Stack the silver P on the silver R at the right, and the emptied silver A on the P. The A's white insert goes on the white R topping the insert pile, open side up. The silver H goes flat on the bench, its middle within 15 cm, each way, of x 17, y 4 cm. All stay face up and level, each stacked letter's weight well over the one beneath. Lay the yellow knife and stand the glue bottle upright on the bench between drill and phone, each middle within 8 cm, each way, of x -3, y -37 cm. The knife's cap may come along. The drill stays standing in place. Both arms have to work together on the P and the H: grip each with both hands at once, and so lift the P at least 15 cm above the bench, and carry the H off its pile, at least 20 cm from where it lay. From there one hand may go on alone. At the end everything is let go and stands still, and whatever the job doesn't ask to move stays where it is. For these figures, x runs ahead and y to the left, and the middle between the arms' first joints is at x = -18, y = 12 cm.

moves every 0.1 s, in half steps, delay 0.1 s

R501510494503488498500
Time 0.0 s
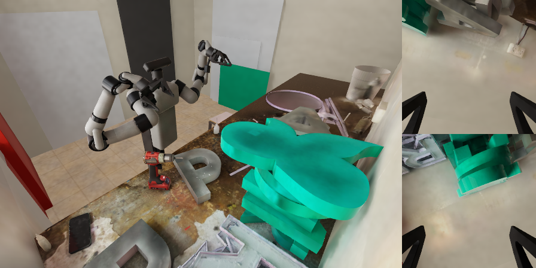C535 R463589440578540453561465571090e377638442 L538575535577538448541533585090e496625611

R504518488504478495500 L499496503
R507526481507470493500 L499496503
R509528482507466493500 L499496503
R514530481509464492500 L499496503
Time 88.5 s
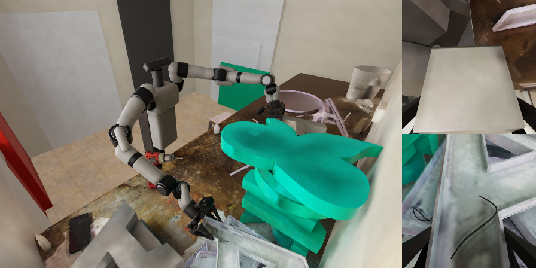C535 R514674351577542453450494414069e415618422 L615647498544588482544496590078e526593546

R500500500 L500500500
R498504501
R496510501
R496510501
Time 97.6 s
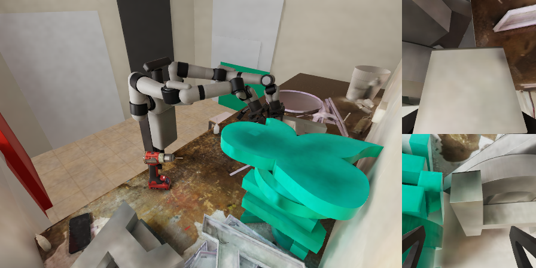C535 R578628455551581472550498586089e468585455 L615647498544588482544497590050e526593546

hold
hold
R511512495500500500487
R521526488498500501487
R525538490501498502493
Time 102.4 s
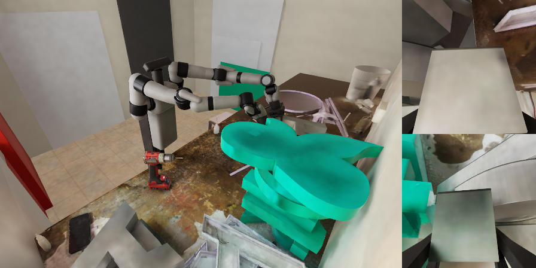C535 R589645449551581472550499587049e479595466 L615647498543588482544497590050e525593546

R485460503 L486454504
R478462500499500498490 L479456502
R476460500e463482452 L477456501497498495490
R466468503498498497490e453486433 L465460509497496495490
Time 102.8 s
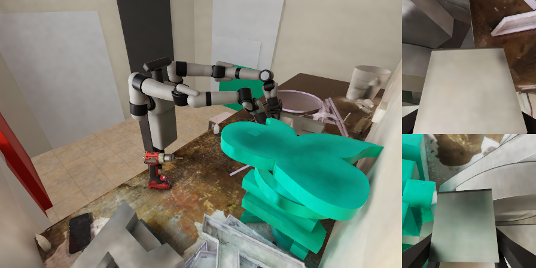C535 R585640451550582472549500587049e476590464 L610643500542589483544497590050e523588551

R458474506 L459466518498496494490
R451476509501498497490 L450468519497496495490
R446470510 L447466521497496495490
R445474511499498496490 L443468519497496495490e471476575
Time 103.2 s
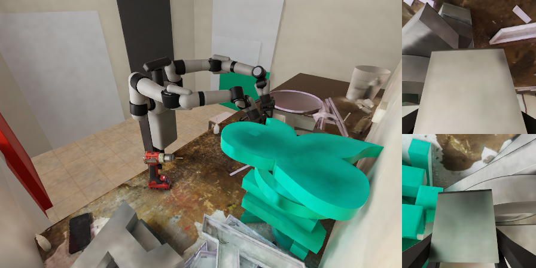C535 R576638454551582473547500588049e466588452 L600640504543589484542497591050e519582564

R443478509 L441474520498496497490e469482572
R445482511498498497490 L439480520498496497490
R443484509e447490464 L440482519498494497490
R443484509498498497490e447494464 L439482517498496497490
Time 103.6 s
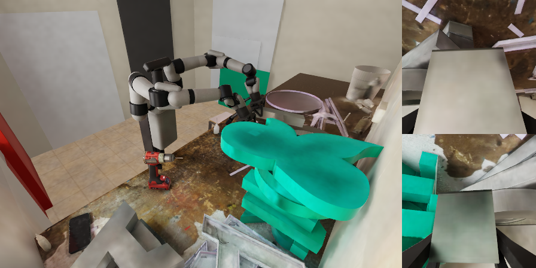C535 R563637457552582474544500590049e455583444 L586639507543589485539497592050e512577577

R443488509 L442482517498496497490
R443496509501498497490 L440488519498496497490
R443494509 L439492517498496497490e464496551
R445496508501498497490 L440492514498496497490e465500548
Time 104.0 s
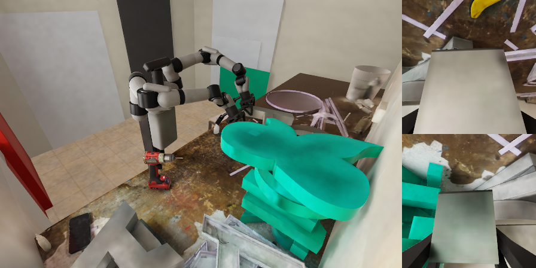C535 R551637461553581475542500591049e445582439 L573639511544589486537496593050e505574586

R445500508 L438498512498496497490
R444508506501498497490e448502480 L438504512498496497490
R446510505e449508479 L440504511498496497490
R447512504 L444508506497496495490
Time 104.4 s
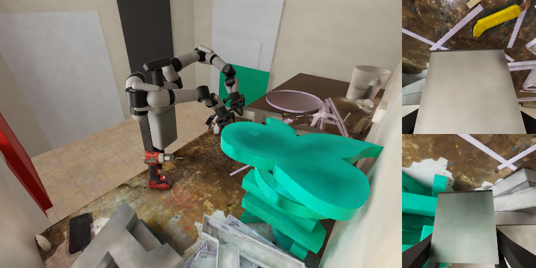C535 R539639463553582477540500592049e435580436 L559642514544589487535497594050e498574595

R446518502499500496490 L442516507
R448524499 L446520502
R451524495 L448520499
R453532491 L451526495
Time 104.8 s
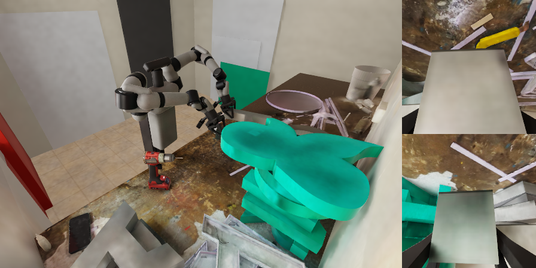C535 R527645464554581477539501592049e425581433 L547648516544589487534497594050e492575599

R453534488 L453530491
R457538486 L458534485
R457542483502506499490 L460538484499502498490
R459546482502508499490 L465540480499504498490
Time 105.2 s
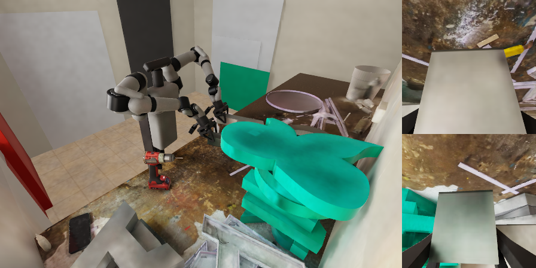C535 R517654464554581477539501592049e417582432 L537656515545588487534497594050e492576600

R461546478501508497490 L470542477498506497490
R463548477501508497490 L474544472497506499490
R464548476502510499490 L477544472497506499490
R469546475502510499490 L478542471497506499490
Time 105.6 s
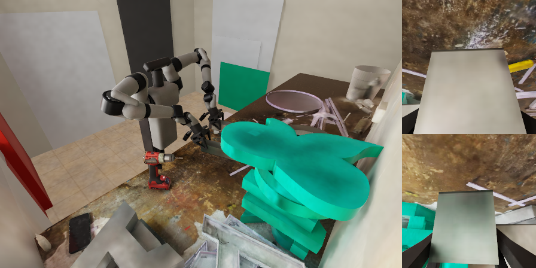C535 R508664461553581475542500591049e412585432 L530666512544589486537496593050e497578597

R473544477501508497490 L481542472497506499490
R478540474501508497490 L484540472496506498490
R479540476501508497490e497504502 L487538473496506498490
R484536477499508498490e501502502 L489534473497506499490
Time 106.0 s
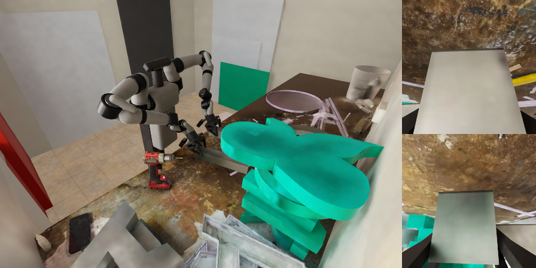C535 R502674458552581474545500589049e409588431 L526676508544589485540496591050e504581591

R488534475499508498490 L489532473e529508461
R492530477498508497490 L495528475496504498490e526506463
R491532482499508498490 L494528477496506498490
R495528482499506498490 L495528482
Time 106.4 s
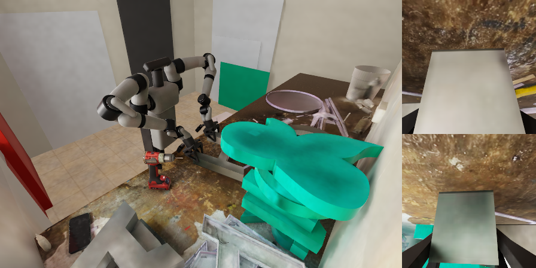C535 R498682456551581472548500588049e409590431 L523683505543588483543496590049e510584585

R497526481499506498490 L495526482
R498524482499506498490 L493526483498504501490
R499524484498506497490 L494524484
R503512486 L497512488
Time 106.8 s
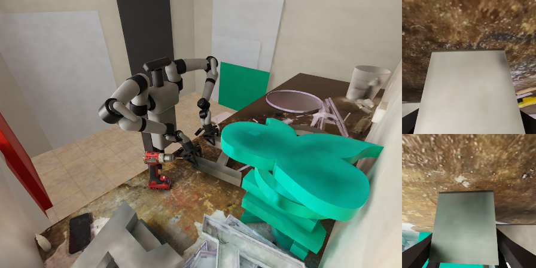C535 R496688454550582471550500587049e411593430 L523689503543589482545496589049e514587581

R504508488e511496502 L499510491
R505508487e513496501 L502510489
R503510486 L502508489
R507502488 L502502489
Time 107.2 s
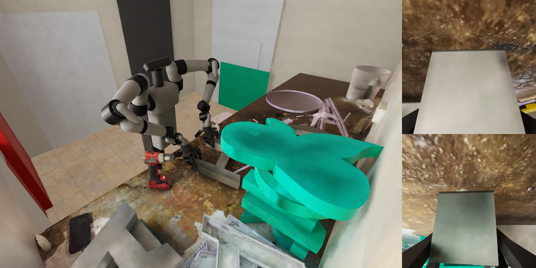C535 R496692454550581471550500587049e413594429 L522693503542589483545496589049e516590579

R507502488 L502504492
R507506488 L502508492
R505508489 L502510492
R505508489 L502506492
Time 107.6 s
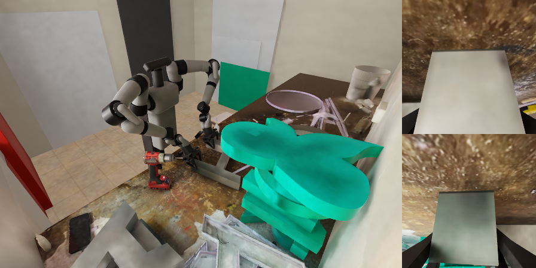C535 R496693453551581470550500587049e413595429 L522694502543589482545496589049e516591578

R503504491 L500502493
R502502492 L498500494
R502502492 L498500494
R502500492 L498500494
R501500494 L498500494
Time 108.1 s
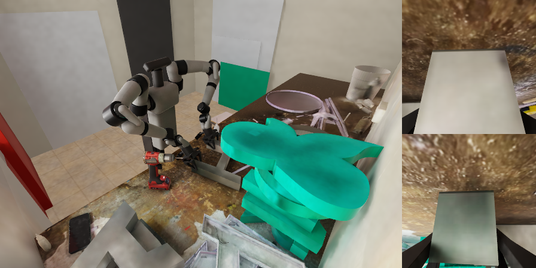C535 R496694453551580470550500587049e414595429 L523695501544588482545496589049e517591577

R501500494 L499498496
R501500494
R501500494
hold
R501502494502504499490 L499504498497500499490
R500506493 L499508496
R502508492 L499510496
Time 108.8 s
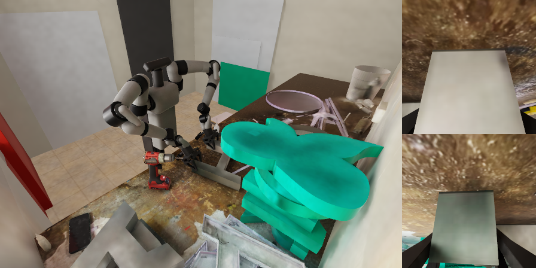C535 R496694453551581470551500586049e414596429 L523696501544588481545496589050e517592577

R502508492 L499510496
R501510494 L497510499
R499510496 L497512502
R498512497 L497512502
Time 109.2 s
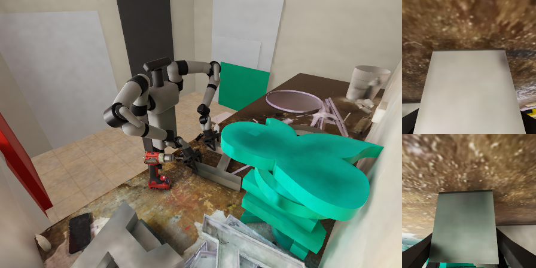C535 R497696452552580470551499586049e415597428 L524697500545587480545497589050e518594576

R497514495 L496512501e504516507
R496516498 L494514502e504518507
R496516498 L492516506
R500500500500500500490 L500500500500500500490
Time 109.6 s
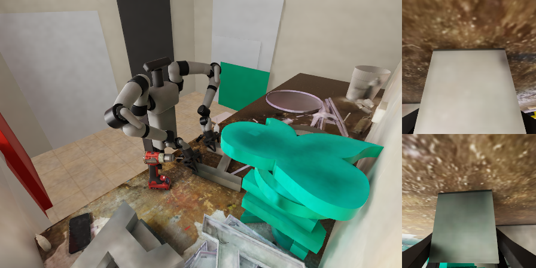C535 R497697452552580469552499586049e415597428 L524699500545587479545498589050e519596576

L500500500
hold
hold
L498500501500500500529
L498500501500500500529
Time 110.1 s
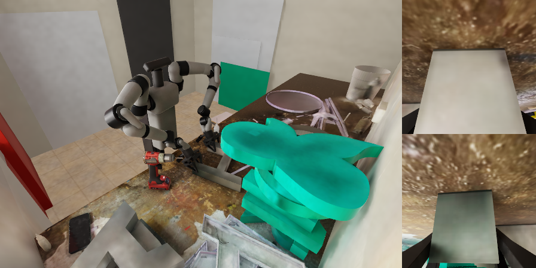C535 R497697452552580469552499586049e415598428 L524699500545587479545498589051e519596576

L498502501503500501526
L498502501502502499507
hold
L501502504
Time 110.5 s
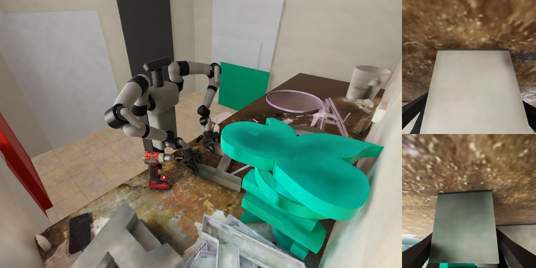C535 R497697452552580469552499585049e415598428 L524698499545587478545499589077e519596576

hold
L499492503
L499482503
L496460505
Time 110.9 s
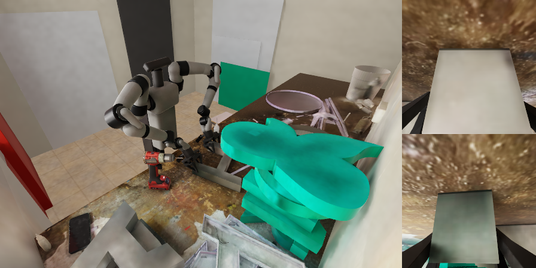C535 R497697452552580469552499585049e415598428 L524698499545587478545500589077e518595577

L499442506
L509438511498490504500
L522438514496482508500
L532456522493476514500
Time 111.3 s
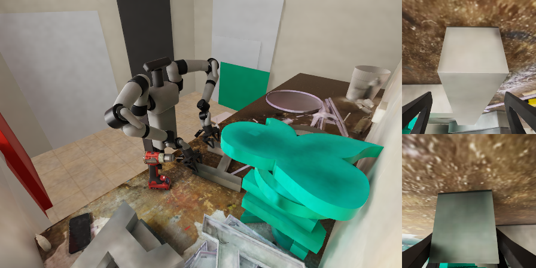C535 R497697452552580469552499585049e415598428 L523688501543588479542501591077e514589582

L533474524491472518500
L536486524489468519500
L536490524487468521500
L537494526487468521500
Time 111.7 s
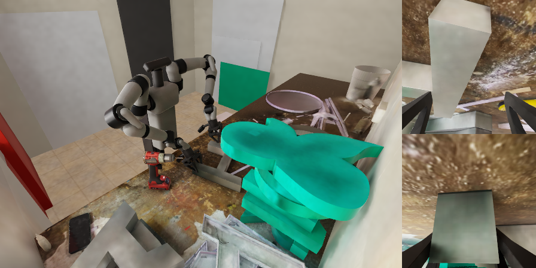C535 R497697452552580469552499585049e415598428 L529682505535592481523511597077e509586589

L537496526489468519500
L537498526489468519500
L536498524489468519500
L537498526489468519500
